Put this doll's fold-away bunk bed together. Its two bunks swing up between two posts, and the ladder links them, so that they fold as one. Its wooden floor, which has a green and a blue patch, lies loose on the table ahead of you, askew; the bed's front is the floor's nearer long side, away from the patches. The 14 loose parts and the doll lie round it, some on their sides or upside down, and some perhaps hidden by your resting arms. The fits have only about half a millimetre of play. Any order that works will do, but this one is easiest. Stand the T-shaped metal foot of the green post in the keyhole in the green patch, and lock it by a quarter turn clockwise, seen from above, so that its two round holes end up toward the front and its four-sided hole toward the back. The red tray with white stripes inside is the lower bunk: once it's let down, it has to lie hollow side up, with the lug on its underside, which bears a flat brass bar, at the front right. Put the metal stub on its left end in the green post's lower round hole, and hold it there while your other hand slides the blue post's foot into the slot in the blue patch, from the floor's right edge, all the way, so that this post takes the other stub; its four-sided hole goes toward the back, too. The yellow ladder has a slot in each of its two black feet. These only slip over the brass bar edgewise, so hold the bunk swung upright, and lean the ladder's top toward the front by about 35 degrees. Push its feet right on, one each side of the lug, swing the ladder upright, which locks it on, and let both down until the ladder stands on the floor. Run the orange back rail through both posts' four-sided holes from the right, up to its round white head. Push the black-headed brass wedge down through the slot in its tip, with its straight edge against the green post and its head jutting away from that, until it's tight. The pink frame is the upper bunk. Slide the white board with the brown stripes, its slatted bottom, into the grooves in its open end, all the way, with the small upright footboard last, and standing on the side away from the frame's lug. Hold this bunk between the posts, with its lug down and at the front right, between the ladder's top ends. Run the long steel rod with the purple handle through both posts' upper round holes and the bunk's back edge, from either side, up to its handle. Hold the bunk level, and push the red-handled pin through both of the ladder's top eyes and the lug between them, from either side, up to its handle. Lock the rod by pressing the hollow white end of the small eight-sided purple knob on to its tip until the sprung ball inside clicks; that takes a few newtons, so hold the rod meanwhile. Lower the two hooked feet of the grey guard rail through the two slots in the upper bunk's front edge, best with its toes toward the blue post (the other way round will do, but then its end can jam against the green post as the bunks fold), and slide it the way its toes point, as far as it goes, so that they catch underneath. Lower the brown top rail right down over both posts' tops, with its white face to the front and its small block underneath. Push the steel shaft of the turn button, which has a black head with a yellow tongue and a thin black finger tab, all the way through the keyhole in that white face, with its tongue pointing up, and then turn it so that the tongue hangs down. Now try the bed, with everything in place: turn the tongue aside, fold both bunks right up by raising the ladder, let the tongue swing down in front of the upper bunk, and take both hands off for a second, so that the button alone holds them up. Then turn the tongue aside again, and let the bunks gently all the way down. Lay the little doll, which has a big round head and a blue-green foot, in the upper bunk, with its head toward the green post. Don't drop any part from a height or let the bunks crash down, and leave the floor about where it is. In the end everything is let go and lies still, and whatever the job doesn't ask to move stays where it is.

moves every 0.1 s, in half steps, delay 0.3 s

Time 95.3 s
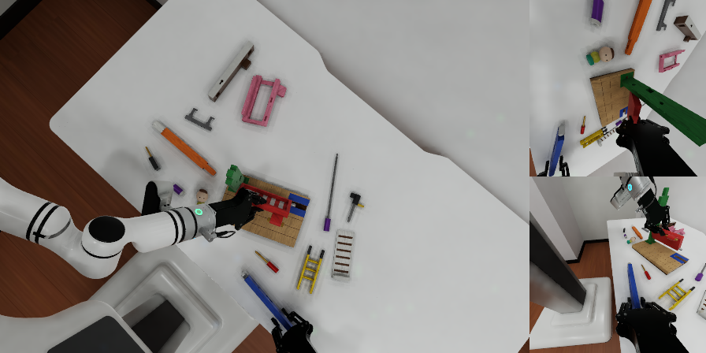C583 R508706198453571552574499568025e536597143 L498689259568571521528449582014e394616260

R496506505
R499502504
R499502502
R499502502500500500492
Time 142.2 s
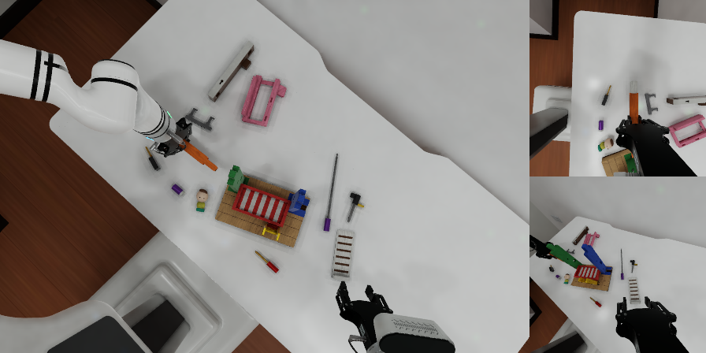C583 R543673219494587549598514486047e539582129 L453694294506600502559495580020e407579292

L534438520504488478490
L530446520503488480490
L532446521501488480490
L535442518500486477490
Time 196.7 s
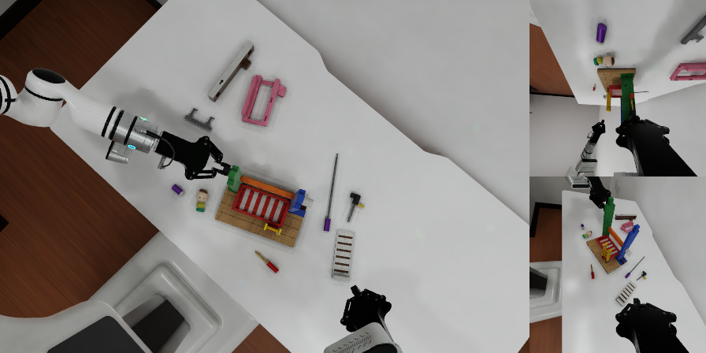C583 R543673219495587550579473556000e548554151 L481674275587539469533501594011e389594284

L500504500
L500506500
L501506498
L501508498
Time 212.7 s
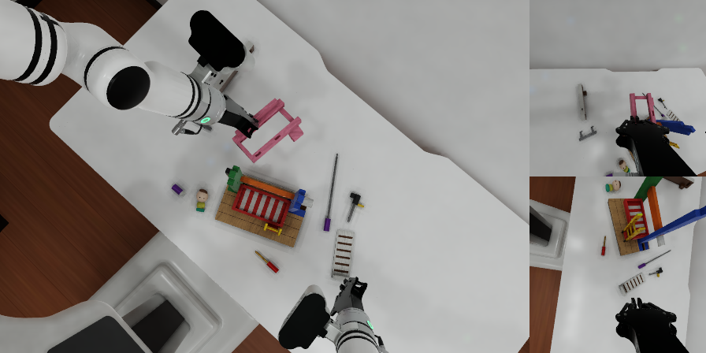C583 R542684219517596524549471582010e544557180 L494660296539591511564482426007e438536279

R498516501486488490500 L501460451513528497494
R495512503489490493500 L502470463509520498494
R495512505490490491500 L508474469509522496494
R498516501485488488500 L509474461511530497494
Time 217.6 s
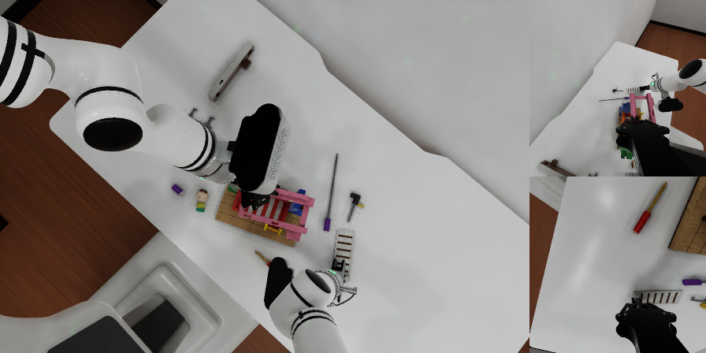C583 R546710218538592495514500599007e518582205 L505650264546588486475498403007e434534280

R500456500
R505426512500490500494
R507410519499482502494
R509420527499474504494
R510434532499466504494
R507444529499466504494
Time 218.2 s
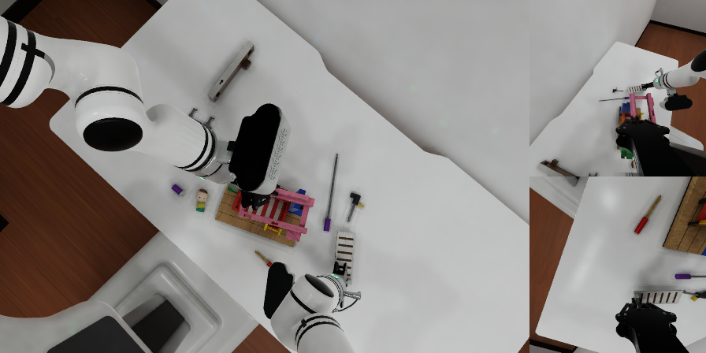C583 R545700218538593495509502600008e520572207 L505650264546588486475498403007e434534280

R507450527499466504494
R509452527499466502494
R509452527499464502494
R507452527499464502494
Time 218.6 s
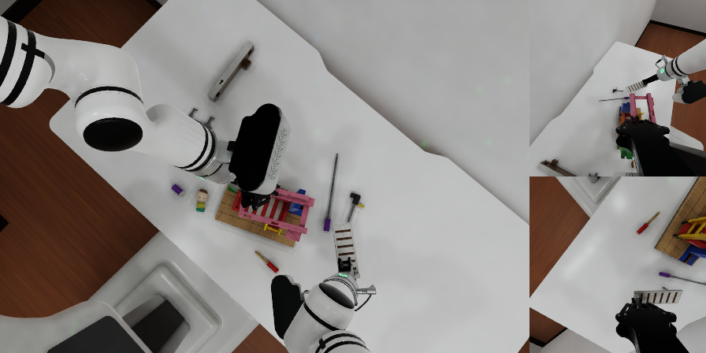C583 R546688223535594502484504599008e523558206 L505650264546588486475498403007e434534280

R509452527500466500494
R507452527500466500494
R507452527500466500494e510458478
R507452527502466501494e511460476
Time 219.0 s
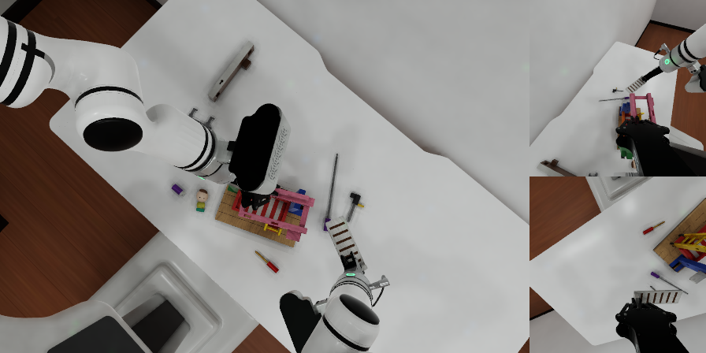C583 R547679228531594510458505591008e525548204 L505650264546588486475498403007e434534280

R505452526502468501494
R507452527501468498494
R507452529502468499494
R505452528504468499494
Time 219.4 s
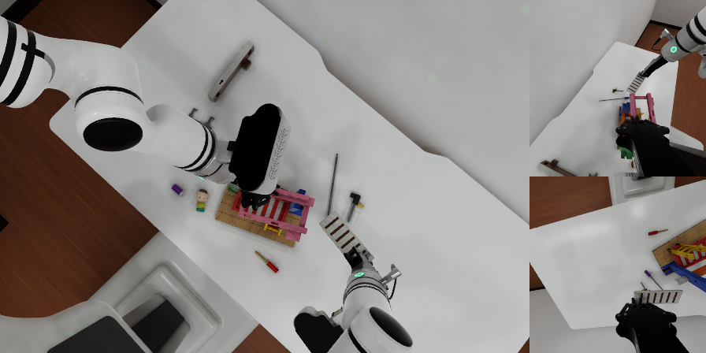C583 R548670233528595517435506575008e526540200 L505650264546588486475498403007e434534280

R506454524503468497494
R506454522503468497494
R506454524503468497494
R507456521503472497494
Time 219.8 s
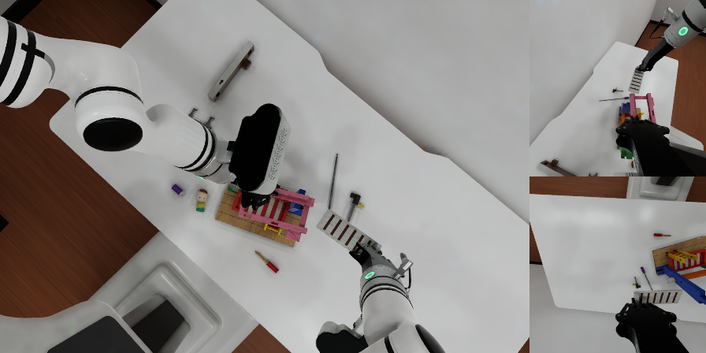C583 R550660238524594524417507555008e529534194 L505650264546588486475498403007e434534280

R505458520504472495494
R500472515503484497494
R494486509
R486494507500496500494
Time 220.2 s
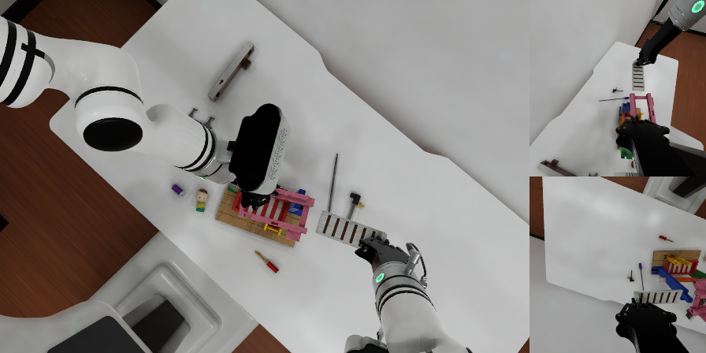C583 R550651243520593531405510531008e533531186 L505650264546588486475498403007e434534280

R485492510501494498494
R490494508
R495498503e505504495
Re508506494
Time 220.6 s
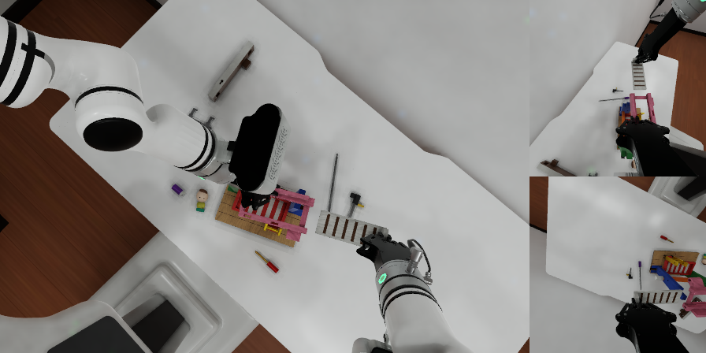C583 R549648245519593533404511526008e533530184 L505650264546588486475498403007e434534280

hold
hold
hold
hold
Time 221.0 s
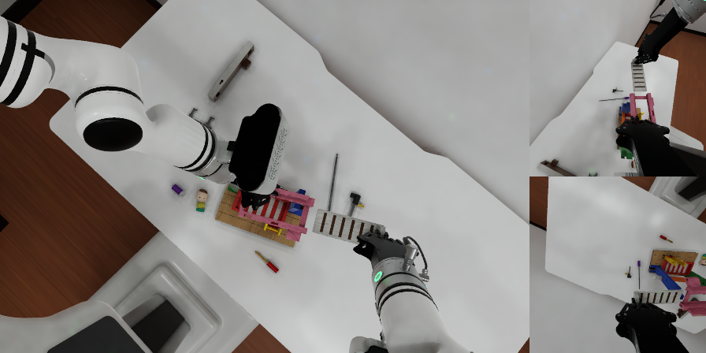C583 R548648245519592533404511525008e534530184 L505650264546588486475498403007e434534280

R497498503
R495498505
R492498506
R490500506502498501494
R493500504
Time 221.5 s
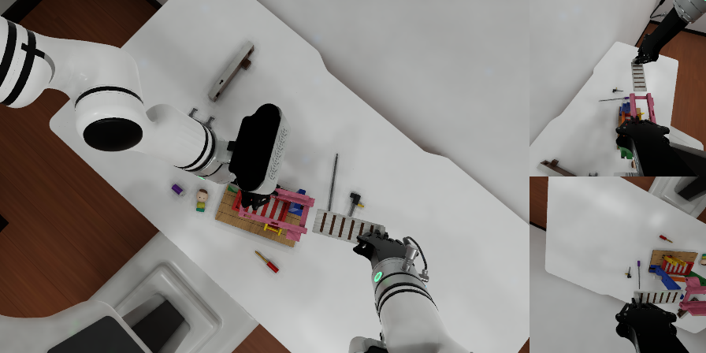C583 R548648245519592533404511525008e534530184 L505650264546588486475498403007e434534280

R496500501
hold
hold
hold
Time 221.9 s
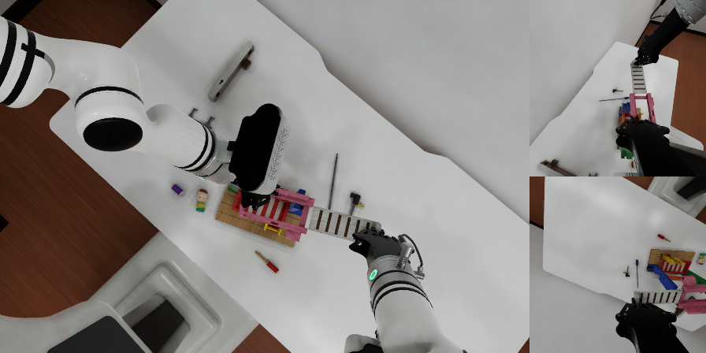C583 R546648247519592534404510525008e533529184 L505650264546588486475498403007e434534280

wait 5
R501502498
hold
R501502498
R501502498499500498494
hold
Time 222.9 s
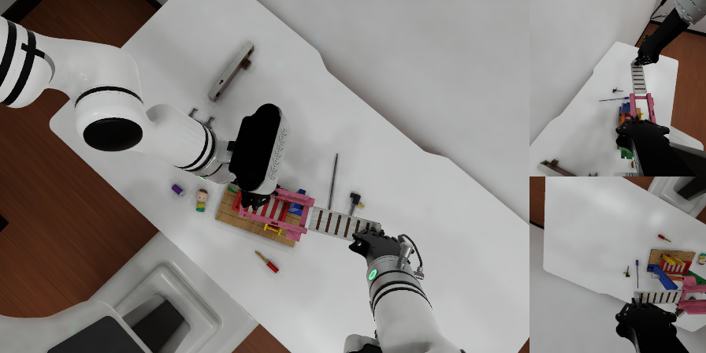C583 R546648246519592534404511525008e533529184 L505650264546588486475498403007e434534280

hold
hold
hold
hold
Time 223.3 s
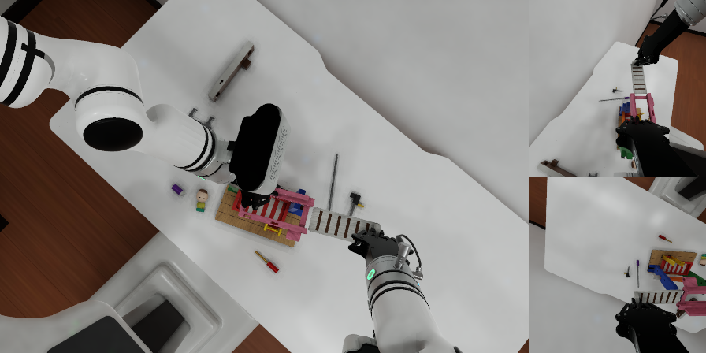C583 R546648246520592534404512524008e532529185 L505650264546588486475498403007e434534280

hold
hold
hold
R500498500
R502498501501500502494
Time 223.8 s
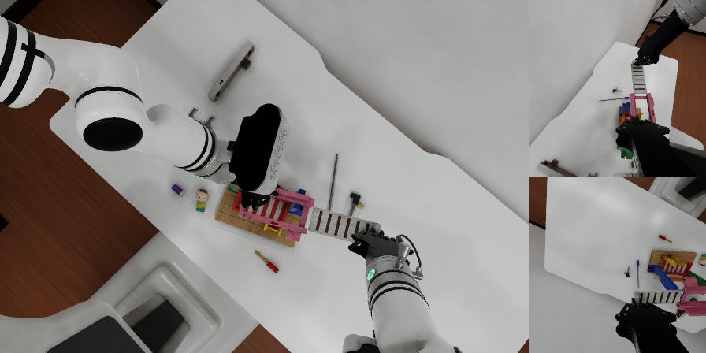C583 R546648246520592534404512524008e532529185 L505650264546588486475498403007e434534280

hold
hold
hold
hold
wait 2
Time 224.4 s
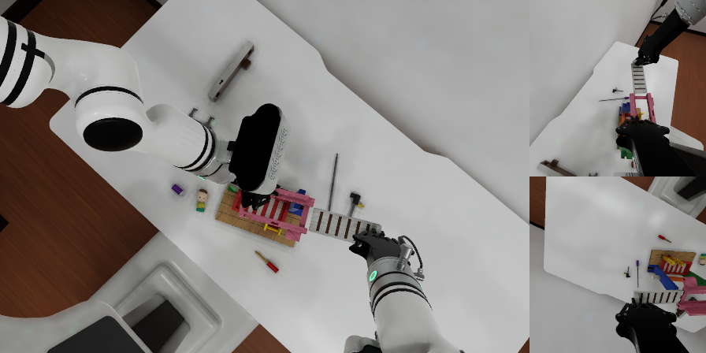C583 R546648246519592534404511525008e533529184 L505650264546588486475498403007e434534280

hold
hold
hold
R498500499
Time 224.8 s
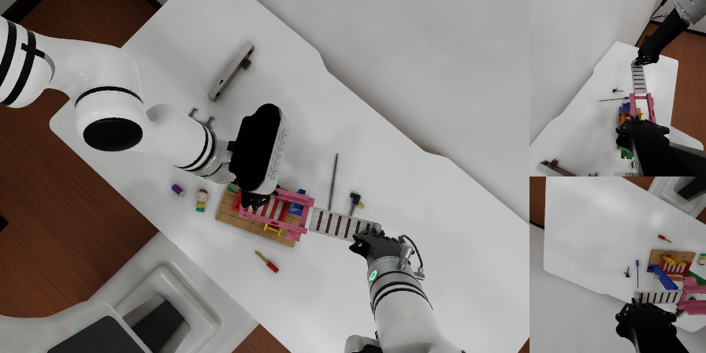C583 R546648246519592534404511524008e533529184 L505650264546588486475498403007e434534280

R498500501501500498493
R496500501
R494502500
R496502499
R496502499
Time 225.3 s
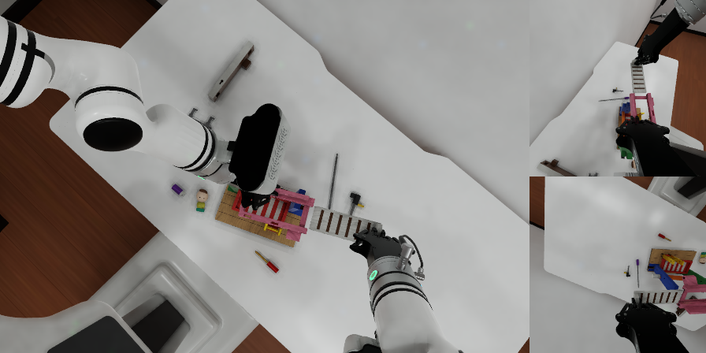C583 R546648246519592534404511525008e533529184 L505650264546588486475498403007e434534280

R494502500
R494502500
R494502500
R494502500
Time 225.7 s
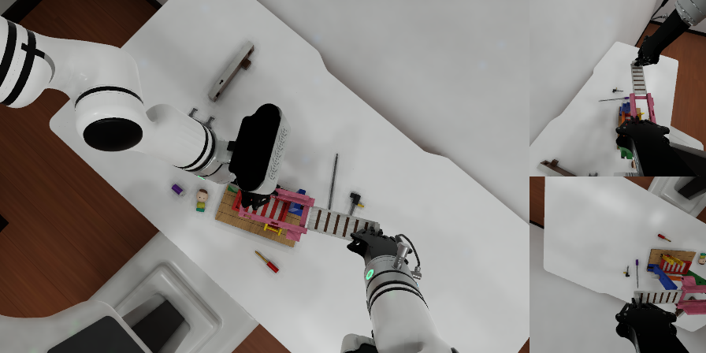C583 R545648247519592535404511525008e532529185 L505650264546588486475498403007e434534280

R489502501
R487502501
R487502503
R491502502
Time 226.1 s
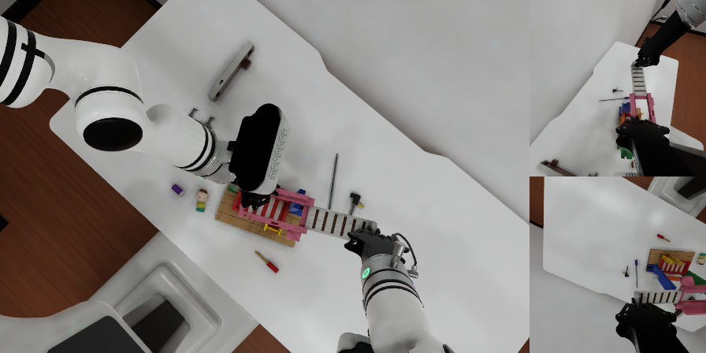C583 R544648247520592534404511525008e531529186 L505650264546588486475498403007e434534280

hold
hold
hold
hold
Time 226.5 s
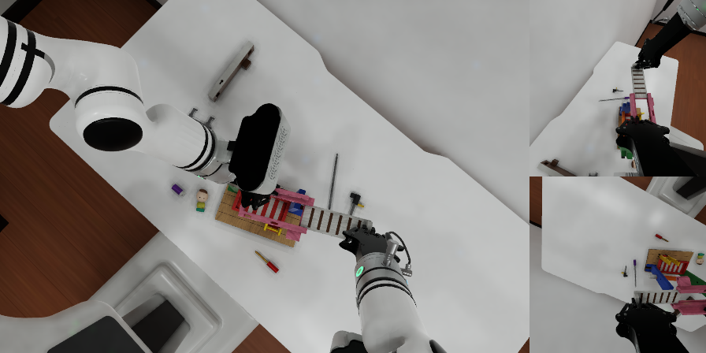C583 R543648247519592534404511525008e530528187 L505650264546588486475498403007e434534280

hold
hold
hold
hold
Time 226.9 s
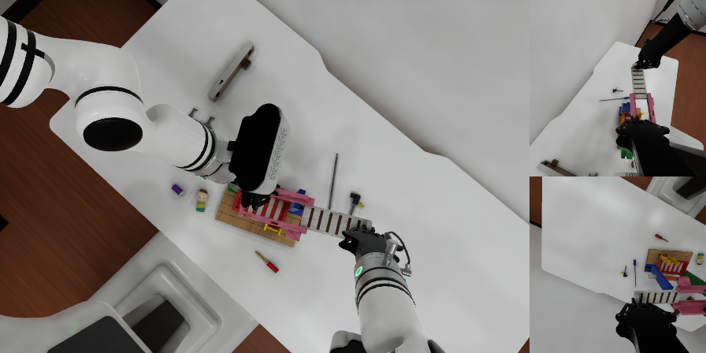C583 R542648247519592535404511525008e530528187 L505650264546588486475498403007e434534280

R496500501
R491502502
R482502504
R478502504
R469502508
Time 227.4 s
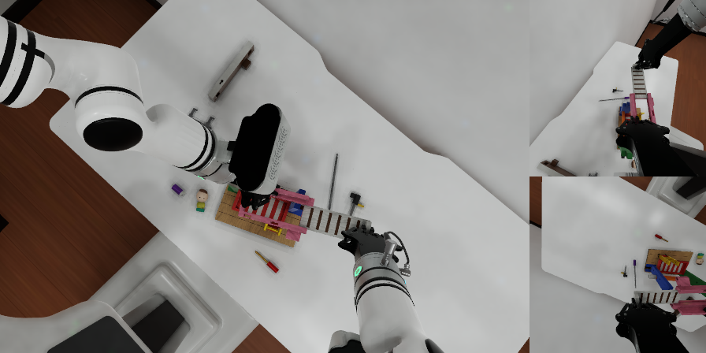C583 R542648247520592534404511525008e530528188 L505650264546588486475498403007e434534280

R471502509
R479502507
R484502506
R482502505
